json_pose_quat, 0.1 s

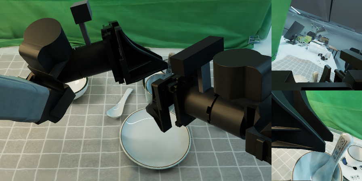R 322 -35 149, 72 59 -38, 64 -77 1, 67. L 351 -21 232, 24 -95 19, -92 -16 36, 33. Camera 8 30 519, 69 -2 -73, 1 -100 3
{"right": {"position": [0.322, -0.035, 0.149], "rotation": [0.186, -0.781, -0.281, -0.526], "gripper": 0.067}, "left": {"position": [0.351, -0.021, 0.232], "rotation": [0.581, 0.568, -0.291, 0.506], "gripper": 0.033}}

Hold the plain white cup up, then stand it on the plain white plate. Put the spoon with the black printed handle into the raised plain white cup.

{"right": {"position": [0.327, -0.031, 0.144], "rotation": [0.193, -0.767, -0.277, -0.546], "gripper": 0.052}, "left": {"position": [0.341, 0.019, 0.243], "rotation": [0.573, 0.578, -0.310, 0.491], "gripper": 0.034}}
